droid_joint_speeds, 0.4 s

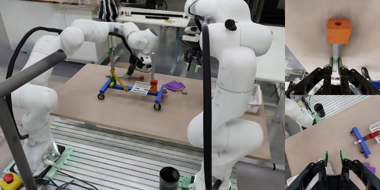R joints 11 5 3 -100 14 76 -142, 423 -239 232, -53 12 -84, 36 93 -10, 37. L joints 2 54 -49 -71 55 84 34, 623 184 19, -9 47 -88, -98 -19 0, 13. Camera -731 -326 829, 80 24 -55, 29 -96 0

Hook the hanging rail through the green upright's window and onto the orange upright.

[0.00, 0.00, 0.00, 0.00, 0.00, 0.00, 0.00, 0.55, 0.09, -0.33, -0.15, -0.10, -0.11, -0.11, -0.05, 1.00]
